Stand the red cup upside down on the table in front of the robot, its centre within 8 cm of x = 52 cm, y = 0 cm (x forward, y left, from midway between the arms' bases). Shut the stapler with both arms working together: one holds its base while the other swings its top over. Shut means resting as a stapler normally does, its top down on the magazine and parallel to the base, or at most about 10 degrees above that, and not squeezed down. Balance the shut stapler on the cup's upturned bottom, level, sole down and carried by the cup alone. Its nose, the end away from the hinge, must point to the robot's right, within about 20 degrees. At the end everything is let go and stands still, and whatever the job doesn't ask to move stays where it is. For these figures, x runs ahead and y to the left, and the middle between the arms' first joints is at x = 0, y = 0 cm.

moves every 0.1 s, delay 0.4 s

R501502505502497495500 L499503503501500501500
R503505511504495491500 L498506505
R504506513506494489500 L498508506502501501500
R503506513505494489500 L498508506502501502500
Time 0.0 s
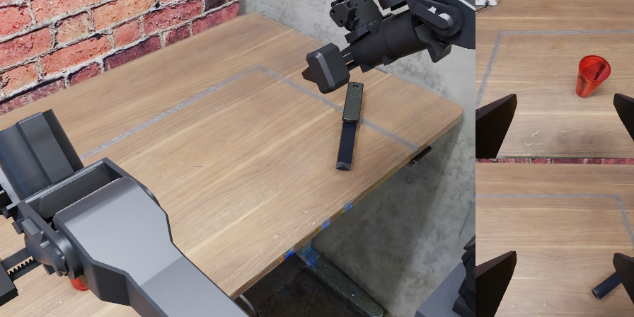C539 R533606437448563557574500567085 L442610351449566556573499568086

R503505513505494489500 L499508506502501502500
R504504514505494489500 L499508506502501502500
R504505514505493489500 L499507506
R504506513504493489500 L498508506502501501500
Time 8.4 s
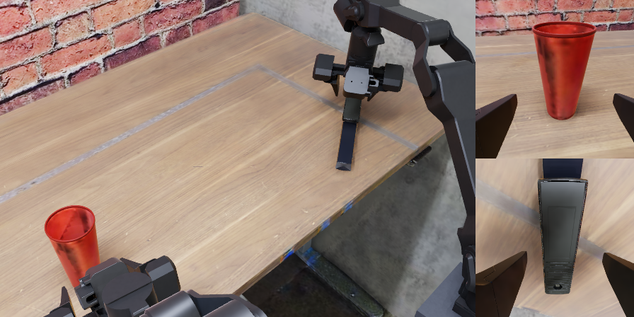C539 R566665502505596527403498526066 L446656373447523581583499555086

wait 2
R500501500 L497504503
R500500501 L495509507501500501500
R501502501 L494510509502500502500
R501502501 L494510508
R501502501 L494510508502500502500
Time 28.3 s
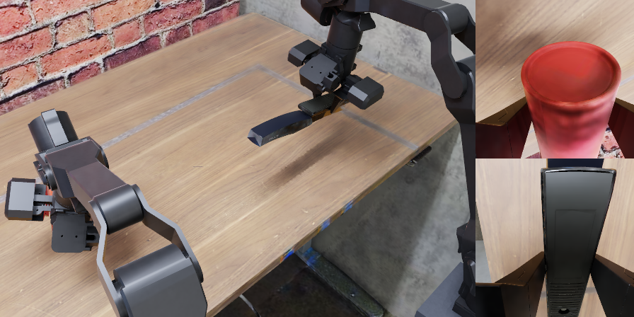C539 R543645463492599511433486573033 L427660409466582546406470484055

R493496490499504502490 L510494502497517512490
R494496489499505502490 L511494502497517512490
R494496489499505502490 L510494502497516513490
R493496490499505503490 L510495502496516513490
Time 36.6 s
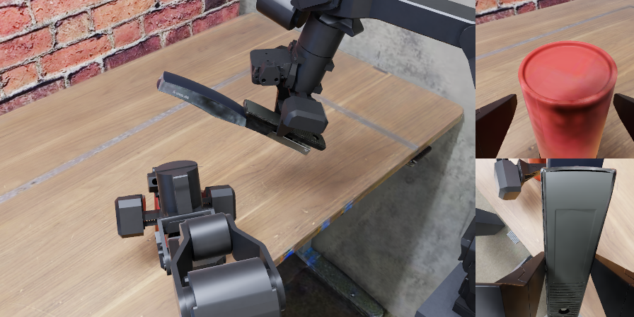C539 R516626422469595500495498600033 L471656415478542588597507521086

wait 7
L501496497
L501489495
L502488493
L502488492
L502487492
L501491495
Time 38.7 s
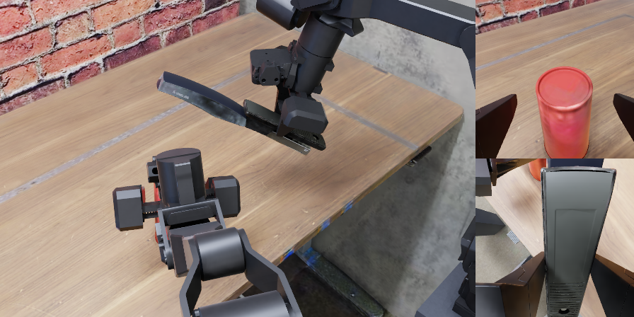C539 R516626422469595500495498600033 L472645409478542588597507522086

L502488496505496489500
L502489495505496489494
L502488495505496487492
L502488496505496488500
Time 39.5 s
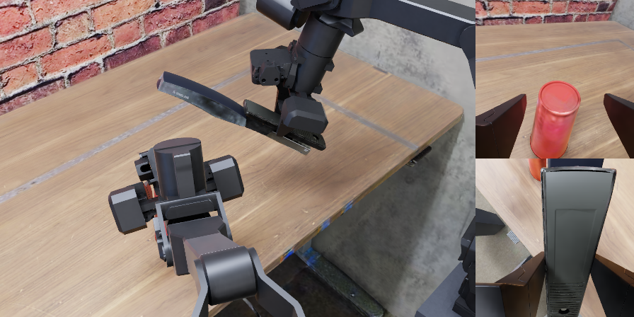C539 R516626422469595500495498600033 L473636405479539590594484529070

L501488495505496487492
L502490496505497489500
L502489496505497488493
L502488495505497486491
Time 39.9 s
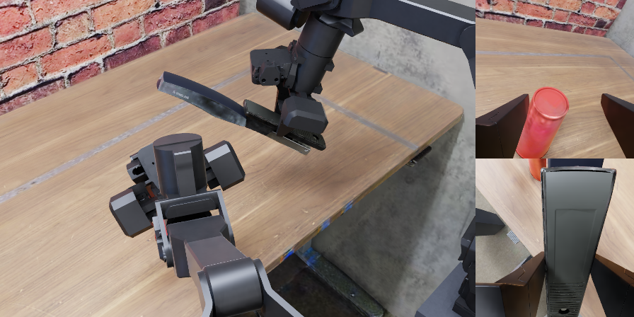C539 R516626422469595500495498600033 L474631404480536591589467532060

L501489496504497488500
L502490497505497489494
L502488496506497487492
L502490496505497488500
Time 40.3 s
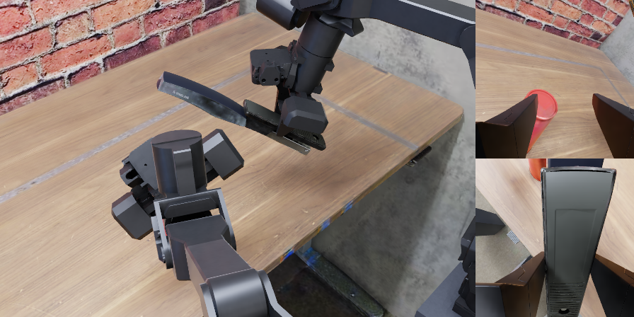C539 R516626422469595500495498600033 L475626402481533593580450534048

L502490496504498488493
L502489496505497486492
L501490497504498489500
L502490497504498488494
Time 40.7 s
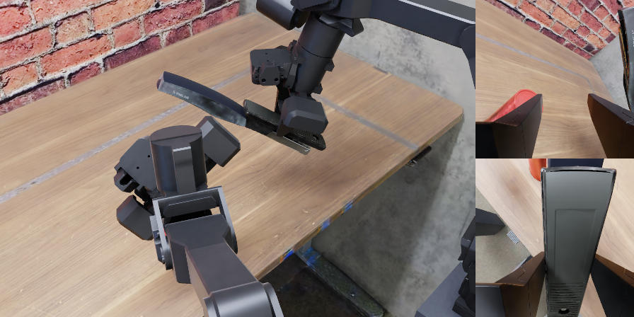C539 R516626422469595500495498600033 L475621401482529594568435533041

L502488496506497485491
L501491497505498489500
L502491497504498489493
L502490496505498485492
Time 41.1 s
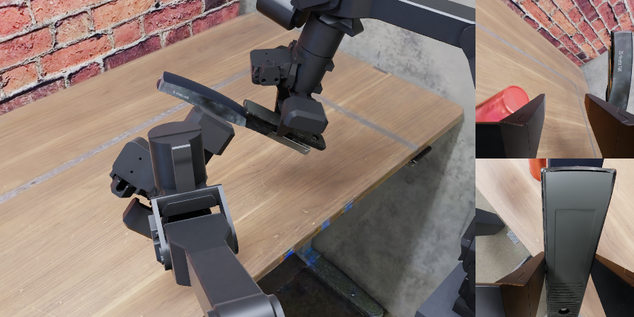C539 R516626422469595500495498600033 L476618399483527595555423532030

L502486495507497481493
L502487496506498481493
R499500494 L502487495506498481492
R498500489 L502487496506498482500
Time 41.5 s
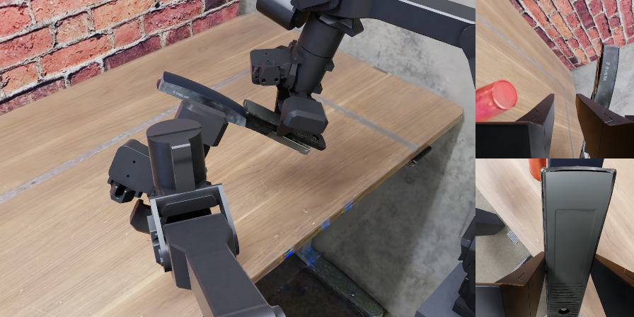C539 R516626422469595500495498600033 L476614398483524596543415529019

R497500485 L503488496507498482494
R498500486 L503488496507499481500
R498499486 L502489496506499481500
R498500485 L502489496506499481500
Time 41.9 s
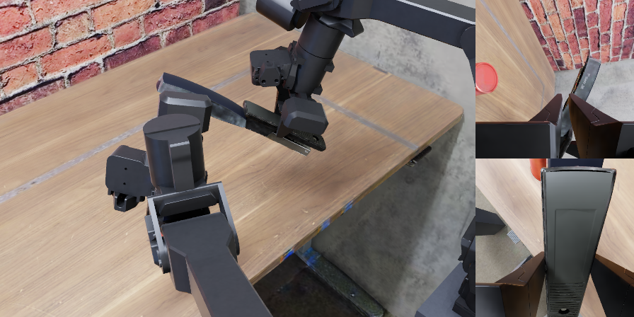C539 R516626420469595500495498600033 L477608396485519597514403521004

R497500486 L502489496506499481500
R498499486 L501490496506499481500
R498499486 L501491497506500481500
R498500485 L502491497506500481500
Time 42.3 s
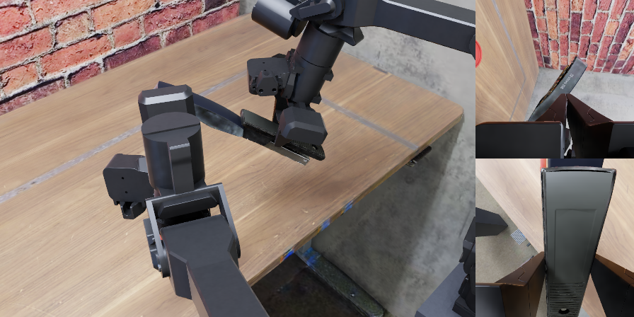C539 R515626415469595500495498600033 L477604395487514598488402512000

R497499486 L502492497505500481500
R497500486 L501492497505500481500
R497500486 L501494498505501481500
R498500487 L501493498505501481500
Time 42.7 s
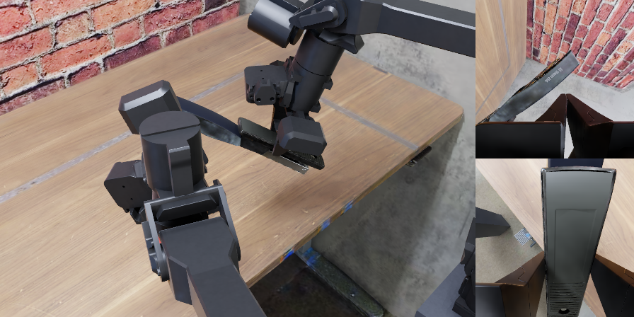C539 R513626409469595500495498600033 L478600393488509599462408504000

R499499492 L501497499503501488500
R499500492 L501497499503501490500
R499500491 L501497499503501489500
R499500491 L501497499503501488500
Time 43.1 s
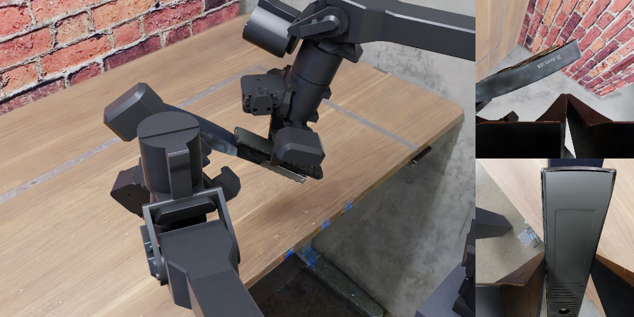C539 R512626403470595500495498600033 L478597392490505599439421498000

R499500491 L500498500503501489500
R499500492 L500499500503501489500
R499500492 L500500500502501489500
R499499494 L500499500502501491500
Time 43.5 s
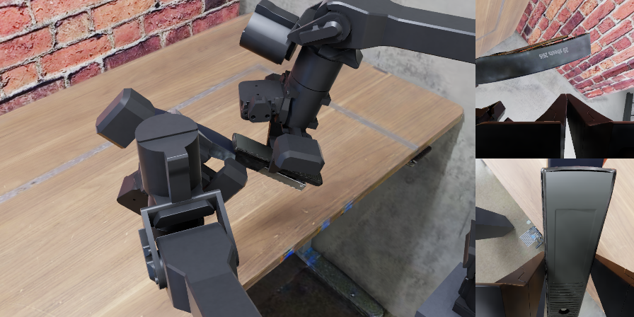C539 R511626399470595500494498600033 L479596392491503600426432495000

R499500495 L500499500501500495500
R499500495
R500500495
R500499496
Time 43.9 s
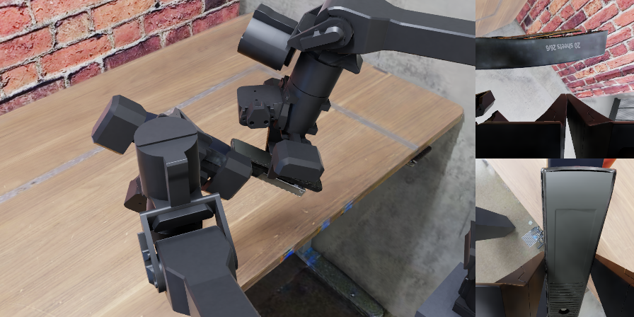C539 R511626396470595500494498600033 L479595392492500600417444494000

R499500496
R499500496499500500490
R499500496
R499499496
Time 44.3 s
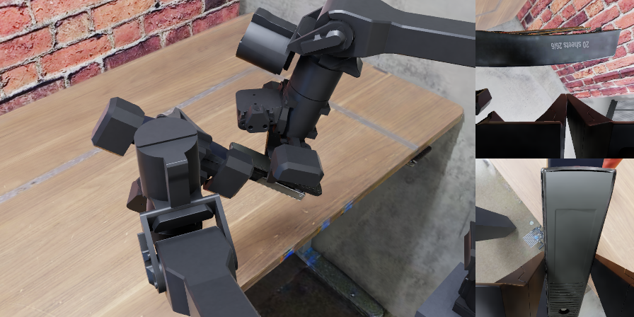C539 R511626394470595500495498600033 L479595392492500600416447494000

R499500496
R499499496
R500500496
R499499496
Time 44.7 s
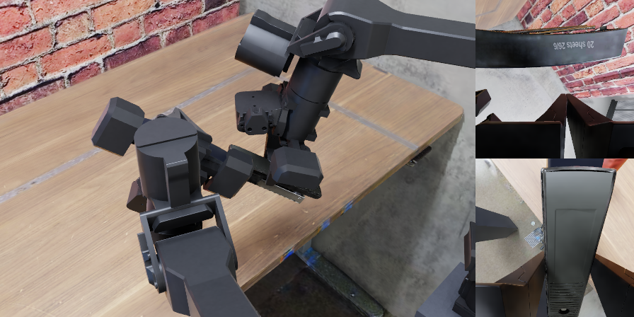C539 R510626393470595500495499600033 L479595392492500600416447494000

R500500497
hold
hold
hold
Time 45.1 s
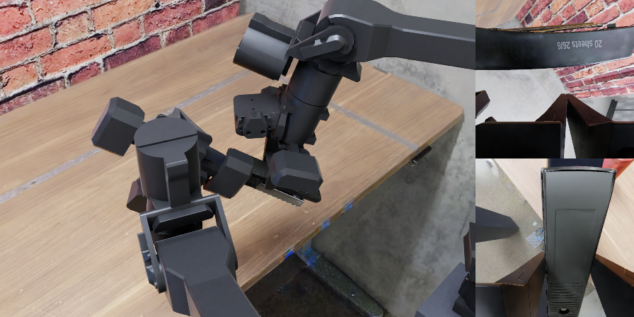C539 R510626391470595499494499600033 L479595392492500600416447494000

hold
L498506499
L494511498
L492513498500499500500
L493513498
L493514499500499500500
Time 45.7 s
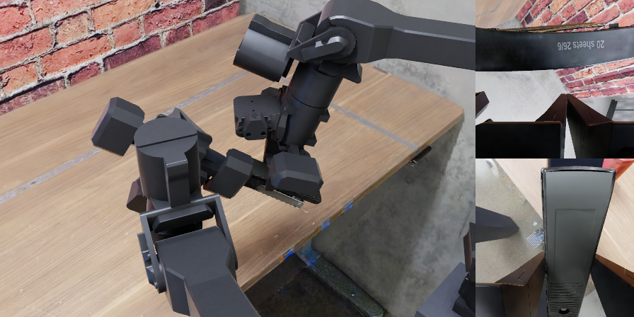C539 R510626390470595500494499600033 L479595392492500600416447493000

L493513499
L493513498500499500500
L495511499
L495511499500498500500
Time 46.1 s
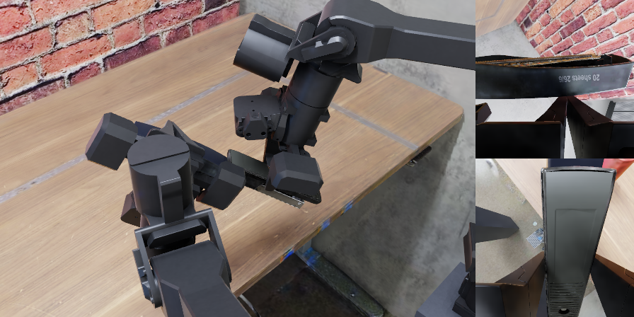C539 R510626390470595500495499600033 L476600391491500600416447492000

L494512500
L494515500
L494515499500499500500
L494514499500498500500
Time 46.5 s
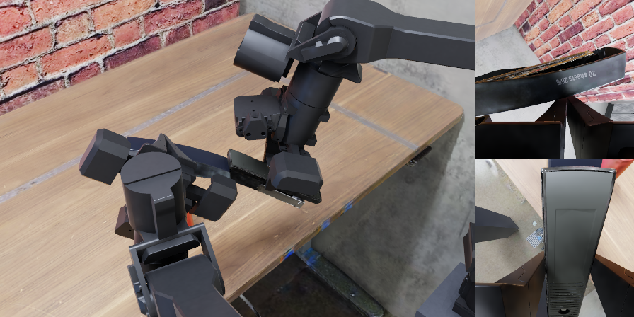C539 R510626390470595500495498600033 L473605390489500599416447491000

L494514499
L494515500499498500500
L496511500
L498511499
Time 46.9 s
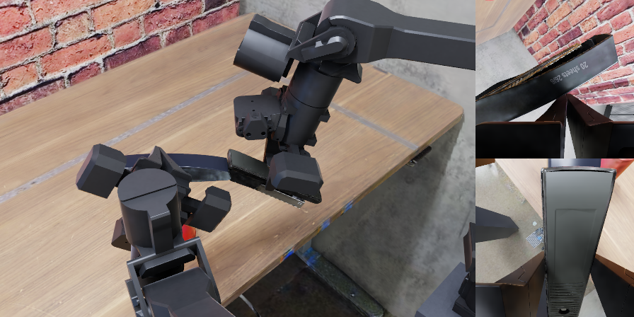C539 R510626390470595500495498600033 L471610390488499599416447489000

L500513500
L501516500
L500517500
L500516499
